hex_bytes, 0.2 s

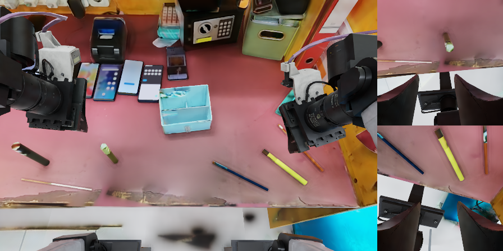R 252 474 201, -7 97 23, 95 -1 32, 49. L -247 436 228, 5 93 37, 100 -1 -9, 47. Camera 667, 0 89 46, 100 0 0

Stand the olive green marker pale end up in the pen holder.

82B7F496283B75F7088DA7B184188D7C47E485C745
